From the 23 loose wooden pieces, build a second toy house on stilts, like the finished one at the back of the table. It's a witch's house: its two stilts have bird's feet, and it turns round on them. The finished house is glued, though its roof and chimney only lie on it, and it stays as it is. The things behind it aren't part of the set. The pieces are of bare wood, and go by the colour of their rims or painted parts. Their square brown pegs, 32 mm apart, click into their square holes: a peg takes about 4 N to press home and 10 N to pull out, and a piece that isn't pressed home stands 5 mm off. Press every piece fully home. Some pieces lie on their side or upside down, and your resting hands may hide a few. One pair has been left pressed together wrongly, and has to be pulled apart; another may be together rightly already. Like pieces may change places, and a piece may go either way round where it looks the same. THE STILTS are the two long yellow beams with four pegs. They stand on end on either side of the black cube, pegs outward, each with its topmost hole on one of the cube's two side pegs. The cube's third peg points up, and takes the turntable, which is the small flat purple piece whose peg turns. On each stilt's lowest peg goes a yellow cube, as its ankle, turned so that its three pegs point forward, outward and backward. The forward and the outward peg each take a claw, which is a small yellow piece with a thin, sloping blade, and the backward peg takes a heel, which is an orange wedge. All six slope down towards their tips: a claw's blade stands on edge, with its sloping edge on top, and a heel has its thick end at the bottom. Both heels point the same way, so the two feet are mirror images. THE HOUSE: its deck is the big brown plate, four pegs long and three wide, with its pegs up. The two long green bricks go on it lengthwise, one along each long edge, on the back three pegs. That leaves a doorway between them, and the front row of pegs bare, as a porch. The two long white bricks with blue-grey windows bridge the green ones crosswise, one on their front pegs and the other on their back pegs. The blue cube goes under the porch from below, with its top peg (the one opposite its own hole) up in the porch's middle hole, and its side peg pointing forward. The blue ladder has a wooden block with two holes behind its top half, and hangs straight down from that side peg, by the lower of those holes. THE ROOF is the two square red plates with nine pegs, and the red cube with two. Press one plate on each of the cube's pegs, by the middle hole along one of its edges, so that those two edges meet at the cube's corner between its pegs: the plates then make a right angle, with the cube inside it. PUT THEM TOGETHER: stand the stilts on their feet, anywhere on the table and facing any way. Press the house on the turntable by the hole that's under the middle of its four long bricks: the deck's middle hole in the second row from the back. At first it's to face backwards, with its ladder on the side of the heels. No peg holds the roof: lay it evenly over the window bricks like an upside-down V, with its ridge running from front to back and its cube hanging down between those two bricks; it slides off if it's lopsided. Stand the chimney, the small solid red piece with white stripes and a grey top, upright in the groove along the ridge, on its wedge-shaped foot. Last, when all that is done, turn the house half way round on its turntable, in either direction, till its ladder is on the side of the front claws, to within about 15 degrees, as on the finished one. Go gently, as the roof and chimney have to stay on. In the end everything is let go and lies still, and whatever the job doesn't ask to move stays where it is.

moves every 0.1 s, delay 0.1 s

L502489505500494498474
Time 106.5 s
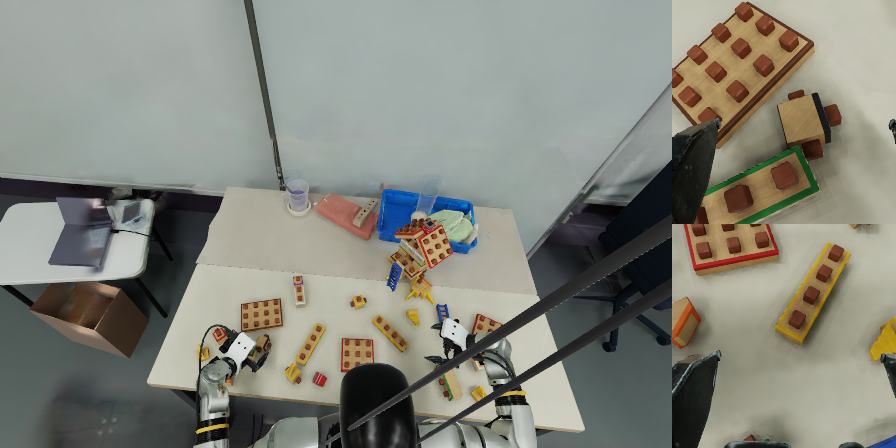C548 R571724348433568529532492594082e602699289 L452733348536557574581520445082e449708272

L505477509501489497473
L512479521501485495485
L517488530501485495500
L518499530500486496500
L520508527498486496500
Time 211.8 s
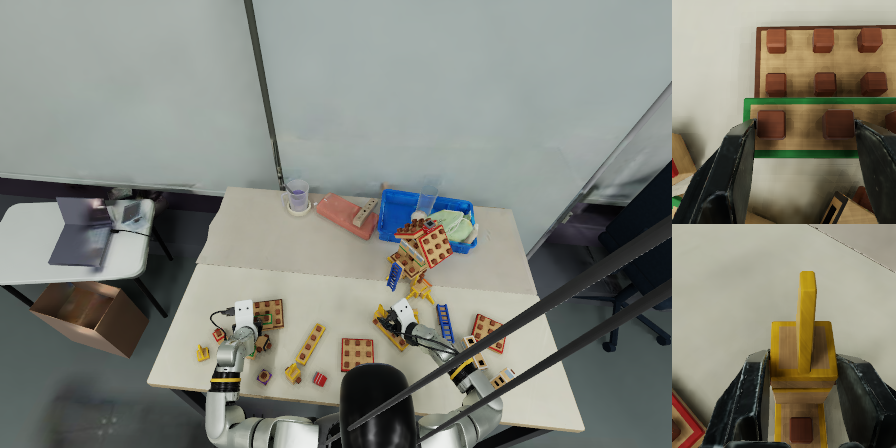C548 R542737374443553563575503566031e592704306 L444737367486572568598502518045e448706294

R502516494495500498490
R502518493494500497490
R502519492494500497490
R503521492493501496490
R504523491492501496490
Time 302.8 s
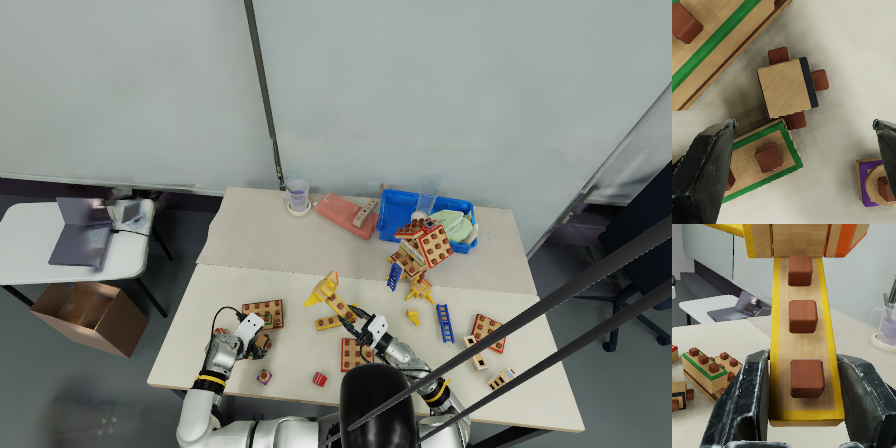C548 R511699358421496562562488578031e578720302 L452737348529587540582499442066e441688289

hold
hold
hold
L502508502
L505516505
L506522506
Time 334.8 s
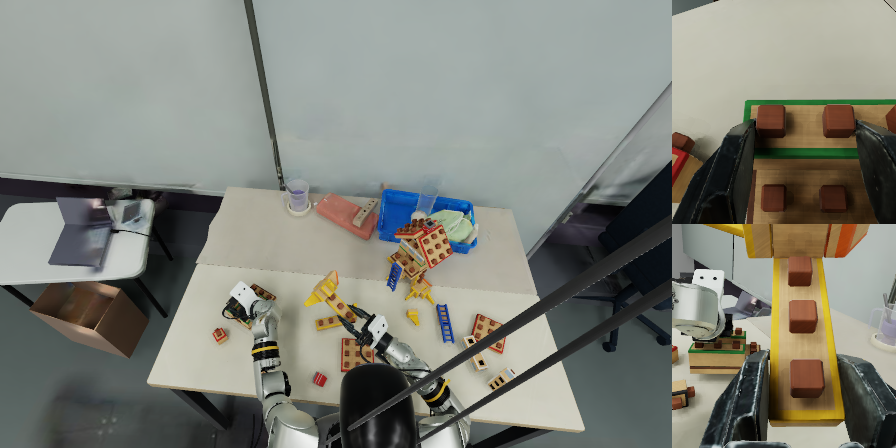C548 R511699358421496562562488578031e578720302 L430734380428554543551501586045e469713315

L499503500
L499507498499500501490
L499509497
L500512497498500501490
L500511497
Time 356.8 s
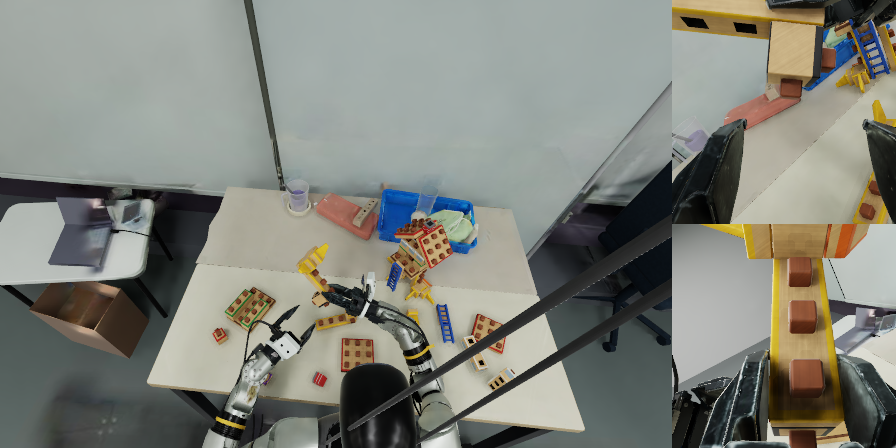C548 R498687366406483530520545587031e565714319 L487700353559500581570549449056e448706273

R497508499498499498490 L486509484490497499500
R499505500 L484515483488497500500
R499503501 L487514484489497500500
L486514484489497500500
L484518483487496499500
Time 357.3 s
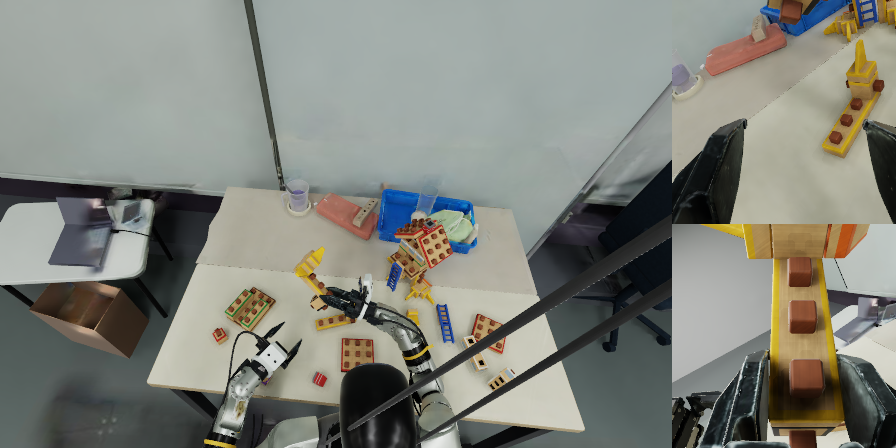C548 R497690366405486529520546586031e565714318 L479708346553518583574538445056e448701262

L486516485489497499500
L484516485489496499500
L481521483486495500500
L484518486488496500500
L484518486488496500500
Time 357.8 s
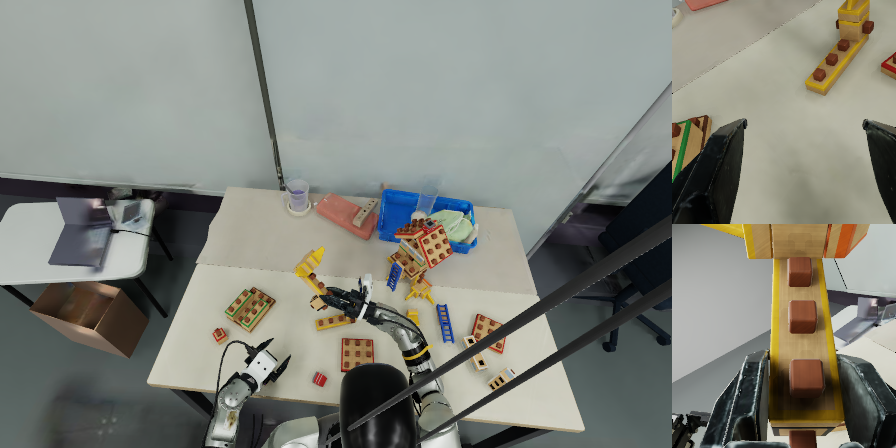C548 R497690366406485529520546586031e565714318 L471718339547536581578526443056e449696256

L482521484486495500500
L484519485487496500500
L483520485487496500500
L481522484486495500500
L483520485487495500500
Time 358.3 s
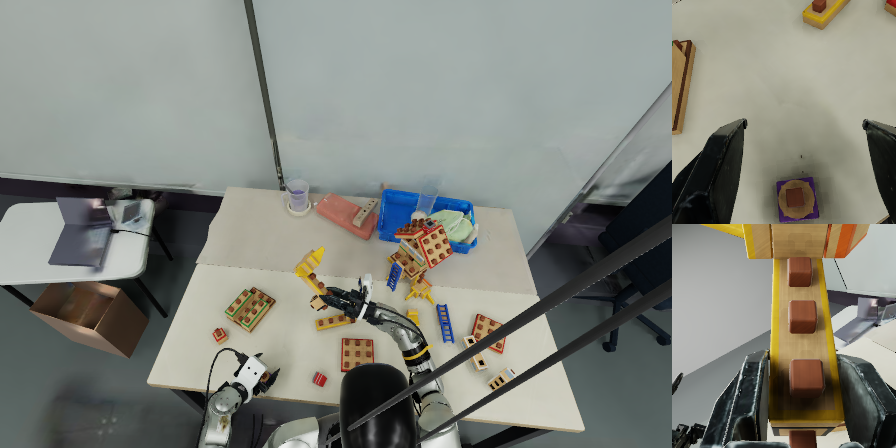C548 R497690366406485529520546586031e565714318 L464727332542552574582514444056e450693254

L486517487489496500500
L488515488491497500500
L488514488491497500500
L490512490492498500500
L493511491493498500500
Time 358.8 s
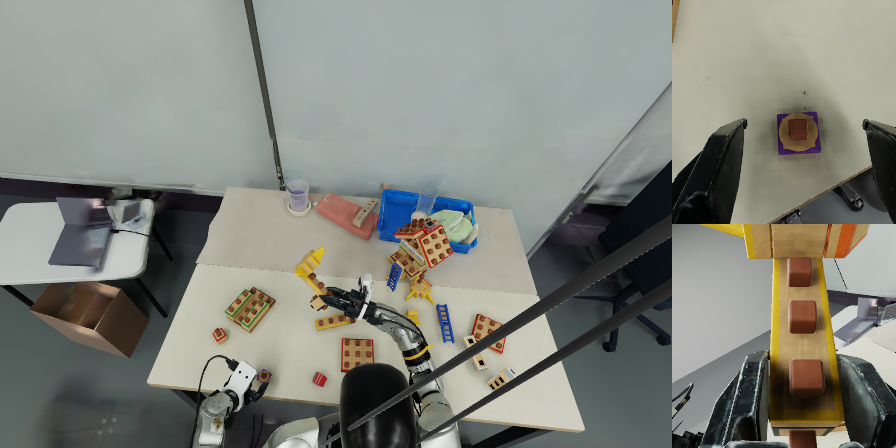C548 R497690366406485529520546586031e565714318 L457734327537564567585506448056e449690254

L497506494497499499500
L498505495497499499500
L497505495497499500500
L496506494496499500500
L496506494496499499500
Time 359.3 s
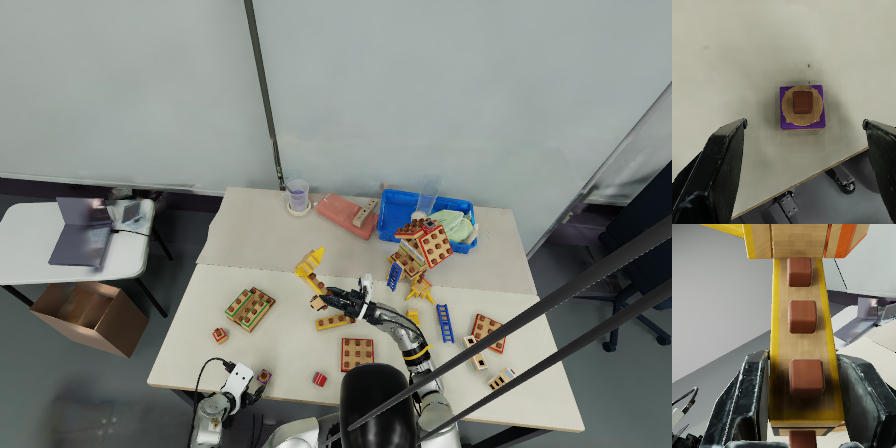C548 R497690366406485529520546586031e565714318 L455737325535569563586503449056e448690255

L497506494496499499500
L498505495
L500502497
L501501498
hold
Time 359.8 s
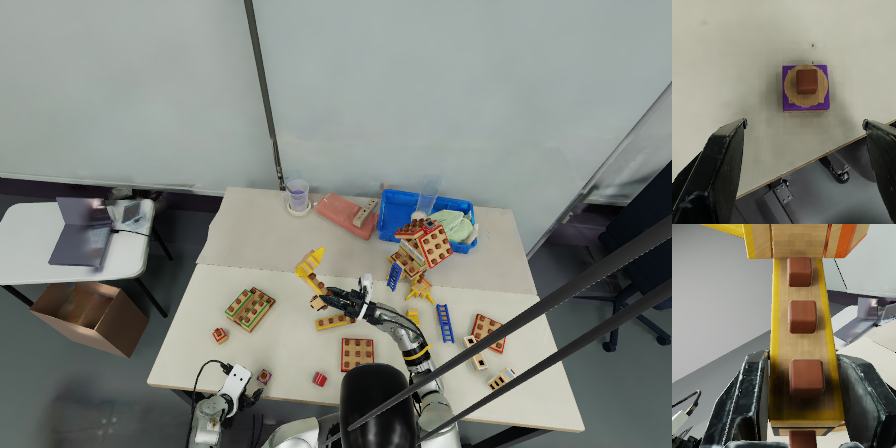C548 R497690366406485529520546586031e565714318 L453739324534572561587501451056e448689255

hold
hold
hold
L504506503
L508513507500499500500
L508518510
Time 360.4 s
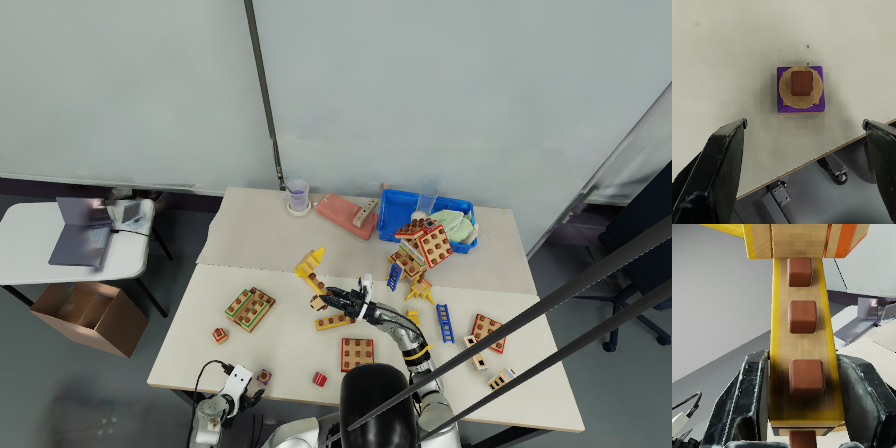C548 R497690366406485529520546586031e565714318 L455740324535571561587500450056e448690255

L507518508
L505516506499499501500
L503511503
L502509503
L502507504
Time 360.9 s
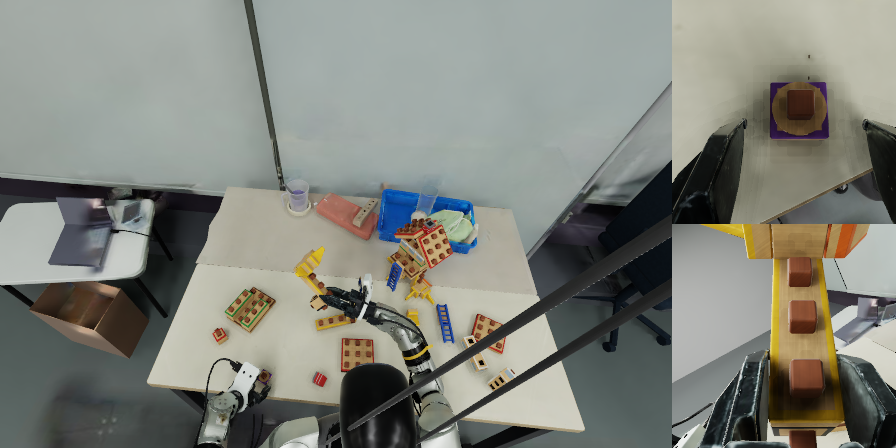C548 R497690366406485529520546586031e565714318 L458746328534571562587500451056e447694259

L502507504
L501506503
L501506503
L502507504
L502505503
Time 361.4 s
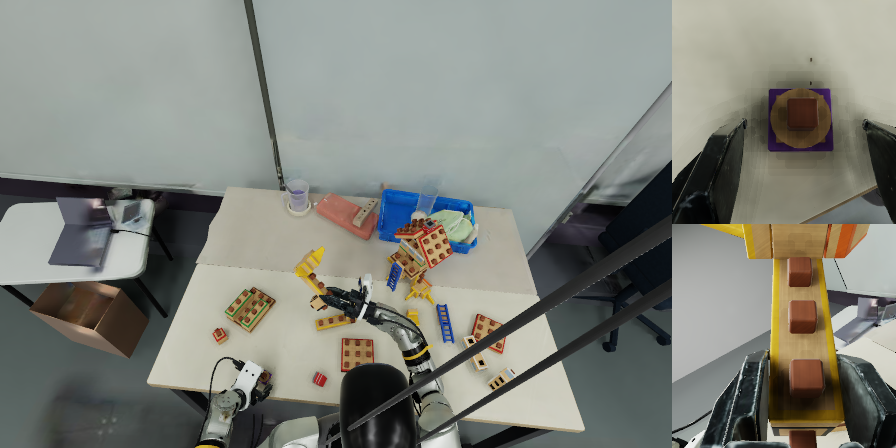C548 R497690366406485529520546586031e565714318 L459748329534571562587500452056e447696260

L501504502
L500502501500500501460
L499501501500500501460
L499500501500500501460
L499500501500500501470
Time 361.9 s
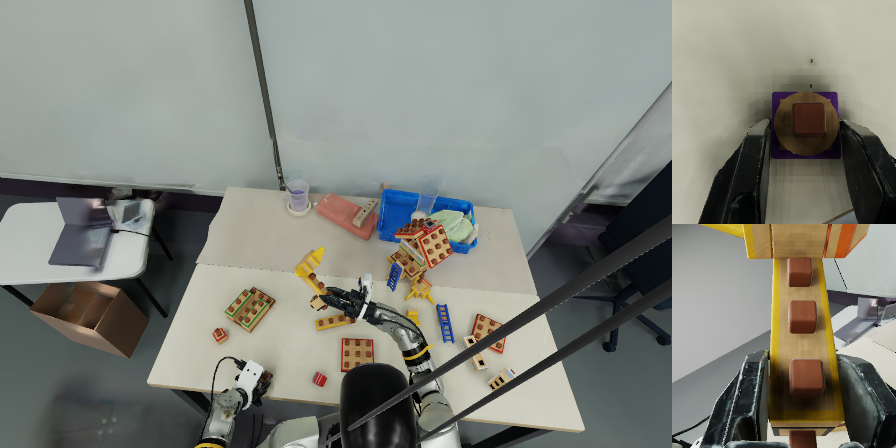C548 R497690366406485529520546586031e565714318 L459750330534571561588500452031e447697261

L500500501500500501470
L500500501500500500470
hold
hold
hold
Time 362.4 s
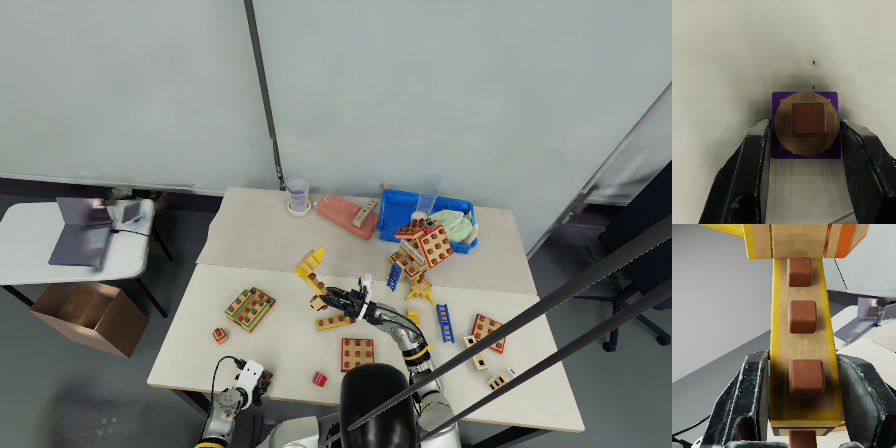C548 R497690366406485529520546586031e565714319 L459750330534571561588500452031e447697261

hold
Re513492503
Re524483507
hold
R498500498
hold
R505501504
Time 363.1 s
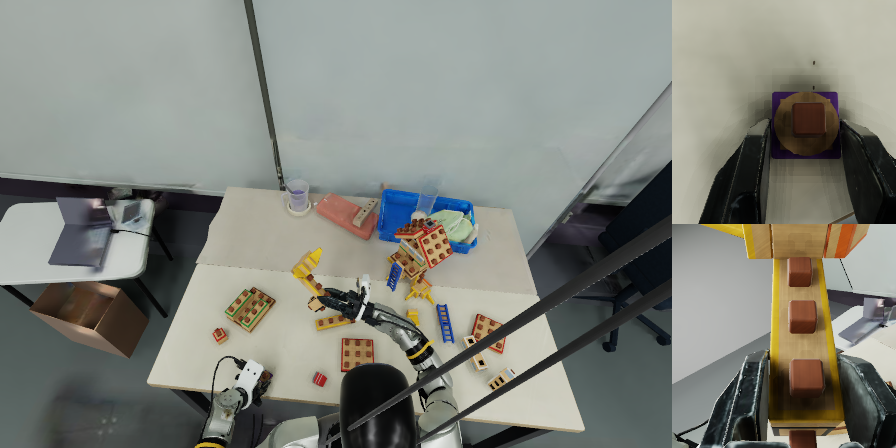C548 R496689365405485528518546587031e569711320 L459750330534571561588500452031e447697261

R505501503
R502500501
hold
hold
hold
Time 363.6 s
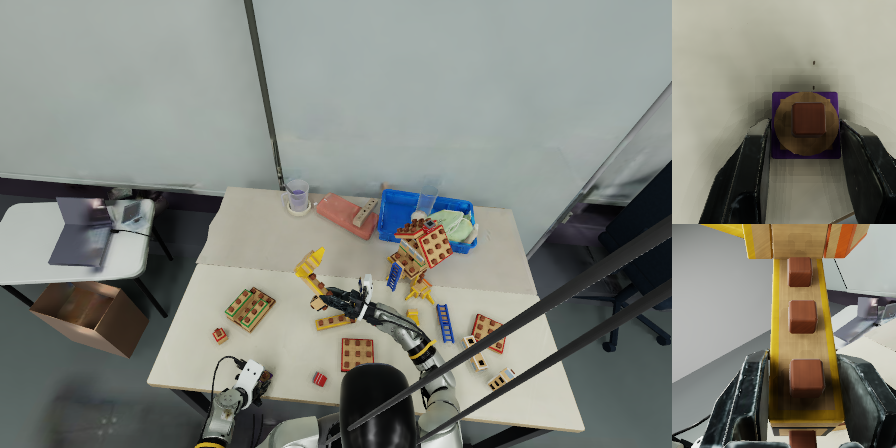C548 R497690366406485529520547586031e571710320 L459750330534571561588500452031e447697261

hold
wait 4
R514502496498504502490 L501489500501500501490
R528505492496508505490 L502478501
R538505489495511507490 L509472505507502502490
R540500489495512509490 L514473510513504503490
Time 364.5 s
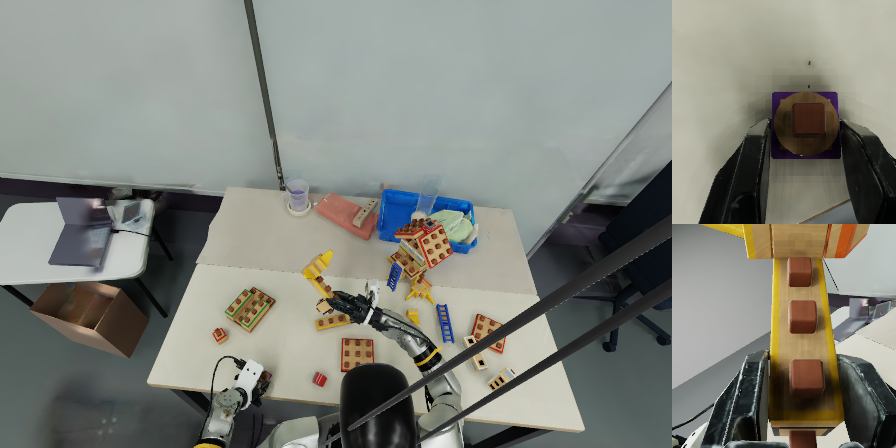C548 R503692364408485536524550583031e575713315 L459746330533572561587501452031e447695260

R538498489496511509490 L516477510515505504490
R538500489495511508490 L517479510515506505490
R539500489494512508490 L519479511516506506490
R536501490494511507490 L518481510515506505490
R536501490494511508490 L520482508515506505490
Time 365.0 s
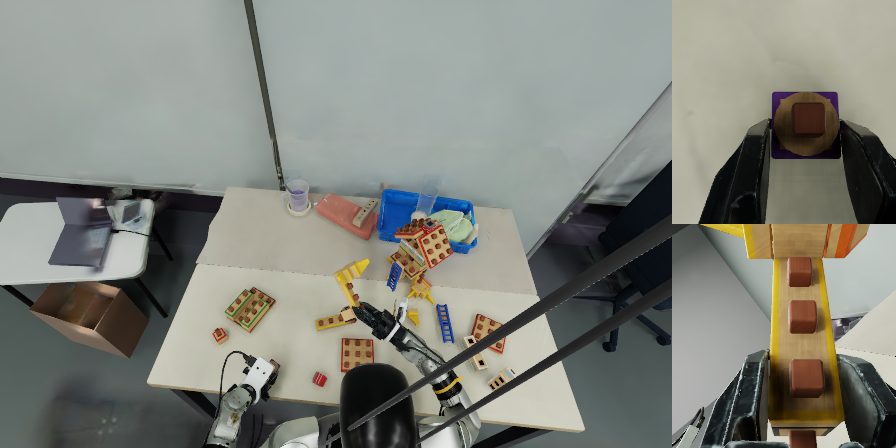C548 R520694360418479553532560573031e584718300 L466737334534560573584516448031e448695257

R538503489492512508490 L521482508515506505490
R534504491493511507490 L520484507514506504490
R535503491492510507490 L521483508514506504490
R537506492491511507490 L523481509516506505490
R534506493491510506490 L521483507514506504490
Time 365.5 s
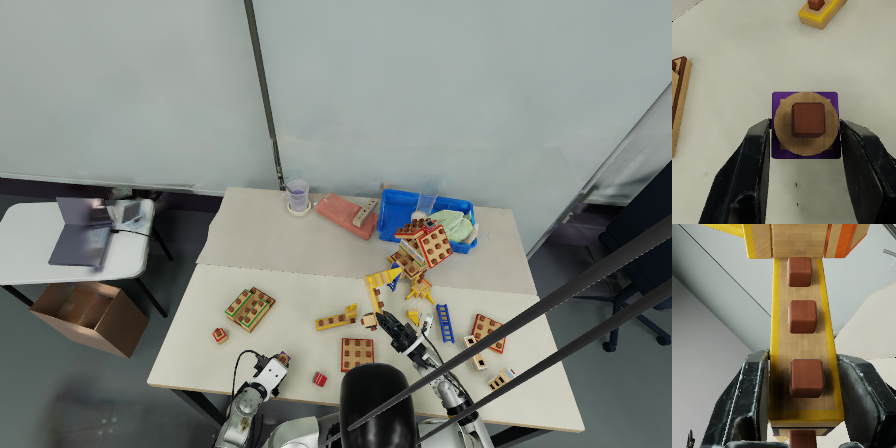C548 R535695356430478568536572559031e588719286 L473731337535547581578533447031e450698256

R519508506491511507490 L524482507516506505490
R507512519488512507490 L527479509518507505490
R491515526485513508490 L530476510520508506490
R479518527483512507490 L529478508519508506490
R479515519487508505490 L522484505514506504490
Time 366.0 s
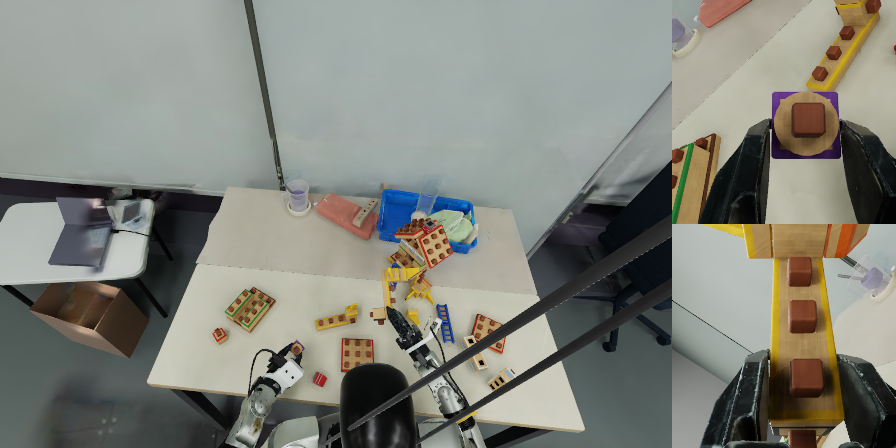C548 R540697362447482583534585541031e584721284 L482723342540529587569553451031e451702259

R477516519487508503490 L523483505514506504490
R474516522485509503490 L525480506516506504490
R478513517489507503490 L522484504513506503490
R483513512490505501490 L523484504514506504490e498506514
R486513510491505500490 L526481506516507505490e498509518
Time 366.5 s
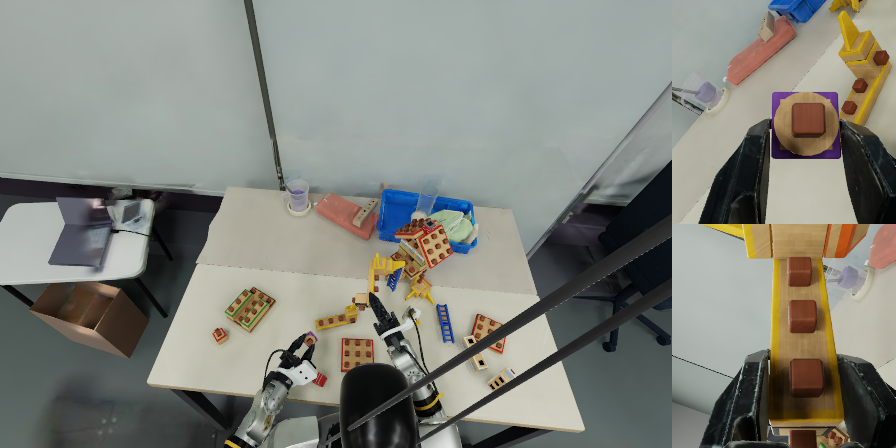C548 R531700371459492591530593522031e570727294 L491716346545513588562567459031e451706264

R487508507494503500490 L530477508519508506490
R492509502497501499490 L530478508520508506490
R496507499 L530479508520508506490
R496505498 L530480507519508507490
R496505498 L530480507519508506490
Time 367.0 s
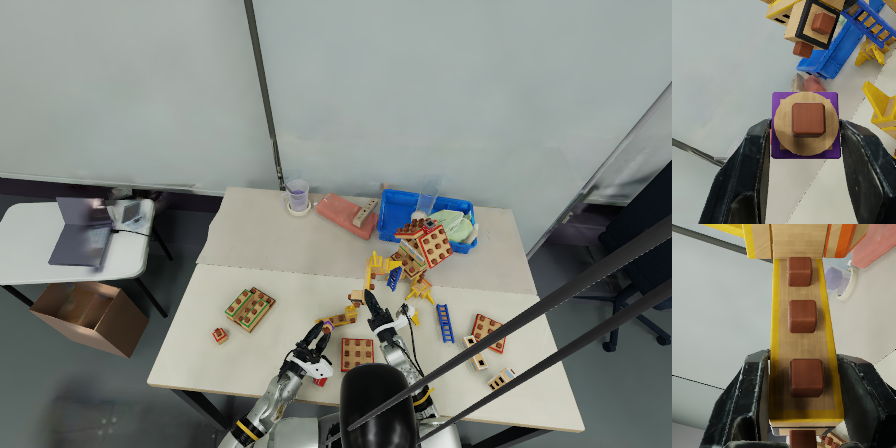C548 R528701374463497593529595515031e566727297 L502706351554492584551583475031e451711274

R496505498 L530481507520507506490
R497504498 L532484508520508507490
R498503498 L533486508520508507490
R498501499 L528502506519508507490
L522515503518508506490
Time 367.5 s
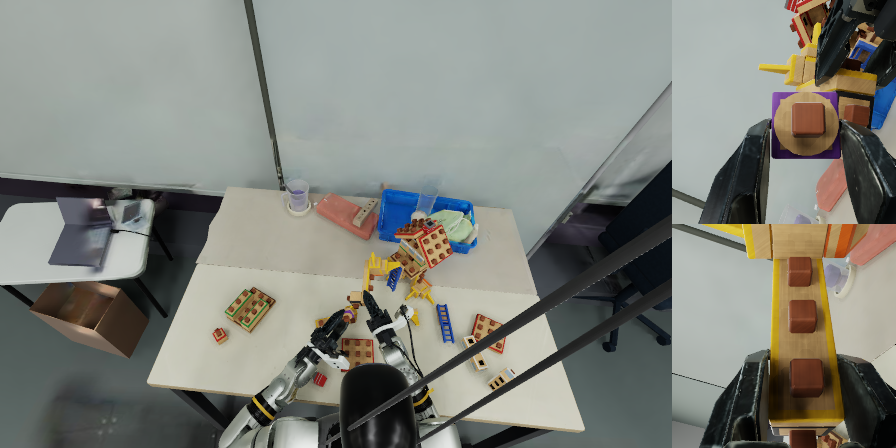C548 R528702374462498592530594515031e566727296 L515698356564474572540592497031e455716288

L514517500513506505490
L509514499511505503490
L505511499510505502490
L504511500509505502490
L504509499508504502490
